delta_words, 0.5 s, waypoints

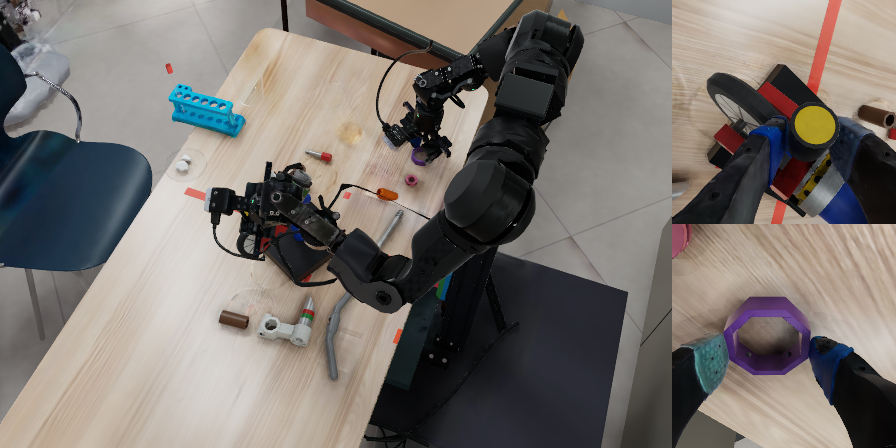R 191 1224 1008, 1 100 -1, -50 1 87, 44. L -150 1068 736, -32 84 44, 13 -42 90, 22. Camera 1240, 0 83 56, 100 0 0

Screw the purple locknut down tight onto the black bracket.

R left 28 up 56 near 22 tipaway 5 ccw 17 tipleft 7 close 44 L right 0 close 22
